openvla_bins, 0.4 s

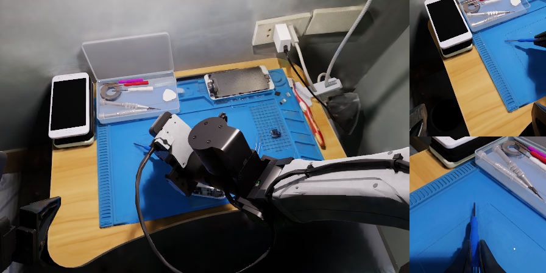R -81 32 547, -74 -16 65, 50 -78 38, 8. L -248 81 383, 13 -30 95, 98 21 -7, 95. Camera 548, 3 -44 -90

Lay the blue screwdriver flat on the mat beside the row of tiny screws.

129 130 130 127 128 128 13 128 128 128 128 128 128 246
